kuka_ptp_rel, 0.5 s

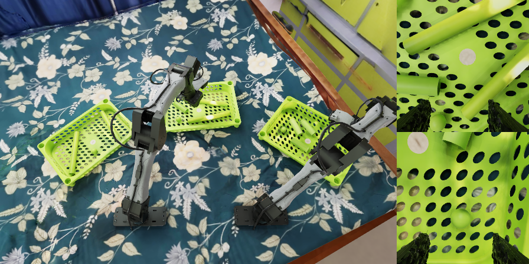R joints -54 127 117 -77 -12 -106, 288 -568 110, 19 9 -98, 77 -63 10, 52. L joints -22 136 128 -70 3 14, 473 29 102, 19 -14 -97, -60 -80 0, 50. Camera -154 -15 966, 48 2 -88, 0 -100 -2

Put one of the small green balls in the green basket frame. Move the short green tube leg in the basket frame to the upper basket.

R: PTP_REL {A1 -0.02, A2 -0.35, A3 -0.49, A4 0.34, A5 -0.05, A6 -0.03}
R: GRIP(53.5)
L: PTP_REL {A1 -2.80, A2 3.54, A3 -0.54, A4 2.11, A5 4.49, A6 23.25}
L: GRIP(50.6)
